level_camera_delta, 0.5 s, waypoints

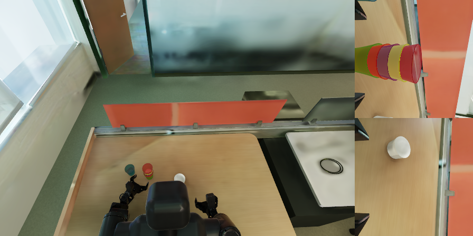R 183 1243 359, -17 58 80, 98 1 19, 107. L -251 1324 517, 48 20 85, 87 0 -49, 107. Camera 1415, 0 77 64, 100 -1 0

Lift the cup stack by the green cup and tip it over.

L505503498501501500501
